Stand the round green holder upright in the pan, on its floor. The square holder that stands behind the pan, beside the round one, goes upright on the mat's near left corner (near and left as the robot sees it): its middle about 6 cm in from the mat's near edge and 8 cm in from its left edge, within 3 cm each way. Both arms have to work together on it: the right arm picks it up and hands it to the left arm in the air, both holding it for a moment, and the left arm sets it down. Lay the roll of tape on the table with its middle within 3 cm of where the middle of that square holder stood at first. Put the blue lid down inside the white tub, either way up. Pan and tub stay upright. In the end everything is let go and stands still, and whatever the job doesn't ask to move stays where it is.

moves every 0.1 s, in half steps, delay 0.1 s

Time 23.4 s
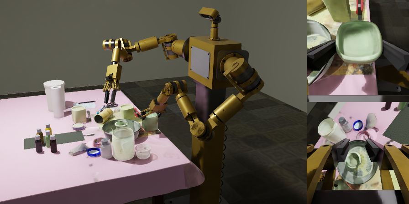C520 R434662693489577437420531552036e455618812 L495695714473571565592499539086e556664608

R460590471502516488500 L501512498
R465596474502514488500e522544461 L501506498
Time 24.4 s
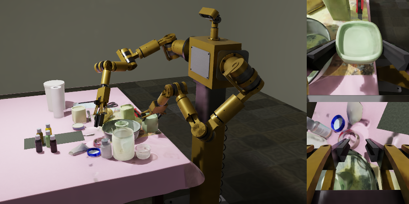C520 R420694683488580442436539566036e462629797 L495696714473571565592500539086e557664607

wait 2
R499516485499500502492
R497532473497500501492
R502542465499500497495
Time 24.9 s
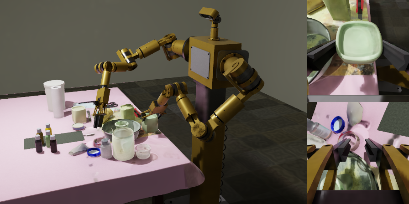C520 R419697680487580441435539566028e463629795 L495696714473571565592500539086e557664607

R501546462
R503538467
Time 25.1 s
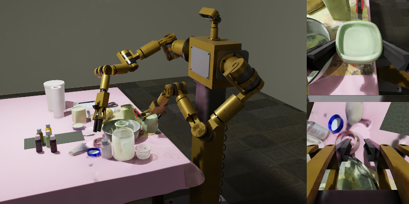C520 R418701678488580441436539566028e465630792 L495696714473571565592500539086e557664607

R505526474
R502518482
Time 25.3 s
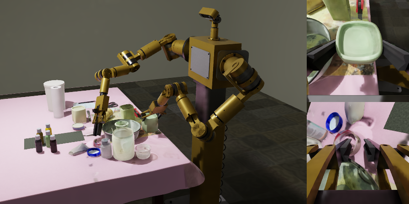C520 R418706674488580441436539566028e468629787 L495696714473571565592500539086e557664607

R503512486
R500510489
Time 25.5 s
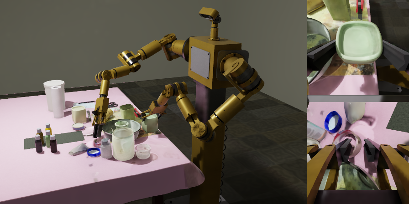C520 R418707673488580441436539566028e469628784 L495696714473571565592500539086e557664607

R500512489
R501508492500500500471
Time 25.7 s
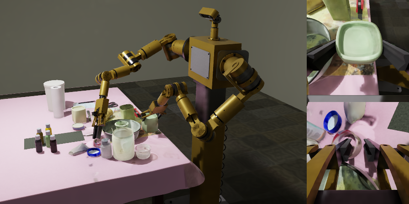C520 R418708672488580441436539566028e469627783 L495696714473571565592500539086e557664607

R503504492500500500472
R501504498500500500485
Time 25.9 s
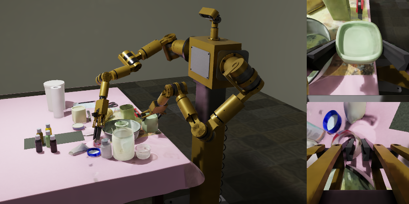C520 R417708671488580441436539566005e470626781 L495696714473571565592500539086e557664607

R503502499500500500495
R500500500500500500495
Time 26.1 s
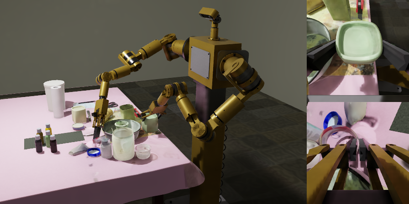C520 R418708671488580441436539566005e470626781 L495696714473571565592500539086e557664607

R500500500500500500495
hold
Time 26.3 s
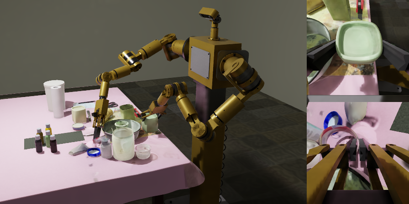C520 R418708671488580441436539566005e470626781 L495696714473571565592500539086e557664607

R494478500 L500500500500498500514
R487454500 L500500500500498500506
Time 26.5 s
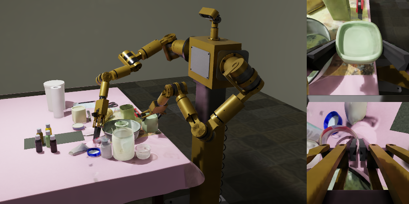C520 R418708671488580441436539566005e470625781 L495696713473571565592500539086e557664607

R474454512503502503495 L508480484498500499505
R465464526504502506495 L515460465
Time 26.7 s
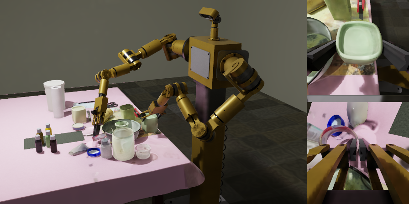C520 R417703671488580441436539566005e469623781 L495696713473571565592499539088e557664607

R458476540505502508495 L514444450
R454488551509504510495 L515440442
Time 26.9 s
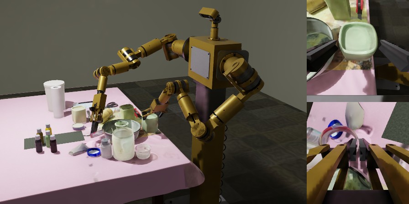C520 R413700674486581443435536567005e468622783 L497691709473571565592499539089e556663604

R453494572513504511495 L481462442497484503460
R452494585514504514495 L445486446492470504460
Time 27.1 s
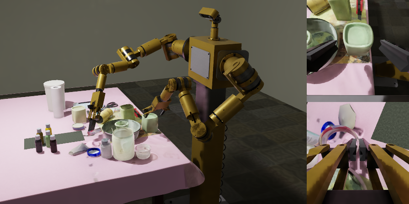C520 R409699680482582446435531569005e465622787 L498685703471571564591500541084e555661601

R459498579512502513495 L429498444490462503460
R470502566509502510495 L415500440488456504461
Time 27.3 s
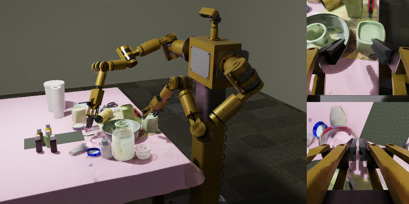C520 R404698689477584450435525572005e462623792 L491685696463573557585502553051e554660601

R474502571511504510495 L413502441486456503478e479490539
R475504580513504511495 L410500442486456503491e477486545
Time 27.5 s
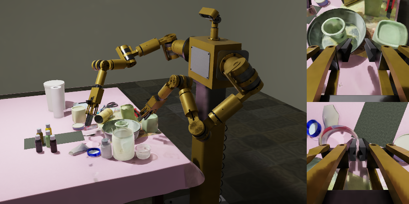C520 R402698695474585454435520573005e460624798 L481685688453575545574506567024e552659603

R480508591513504511495 L412496445489454502500
R486510603514504514495 L412496443488454504500
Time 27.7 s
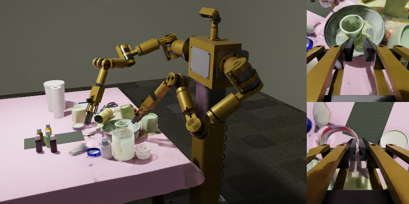C520 R400698704470586458435514575005e458624804 L471686681445577532561510579019e549657608

R494518593512502513495e491524567 L413496441488456504500
R500526577511502510495e498526552 L413496441487456502500
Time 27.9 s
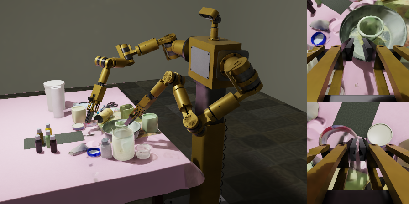C520 R399699714465586463436507576005e457626812 L462686674440578519546514588019e546654612

R502536541505502504495 L411500440486454503500
R500540513 L410502442488454504500
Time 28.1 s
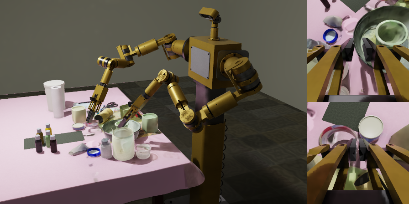C520 R399703721462586466436502577005e457629817 L450687665437578499525521595019e542649619

R502534505 L414520444489456502500e467440550
R503524503 L418530445486458503500e470436559
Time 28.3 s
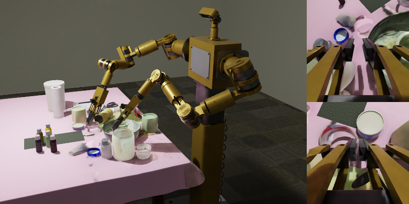C520 R399707722462586466436502577005e457631818 L440690659438578486508524597019e538643625

R501512503503500499519 L438528454488470504500
R500504500503500499519 L459528472493480502500
